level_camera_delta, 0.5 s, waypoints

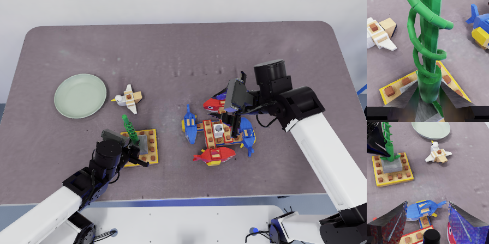R 88 604 316, -72 64 26, 21 -16 96, 46. L -152 770 271, 31 61 73, 92 0 -39, 22. Camera 866, 1 91 41, 100 -1 0

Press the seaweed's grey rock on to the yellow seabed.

R500500500500500500500 L499512499500500500478
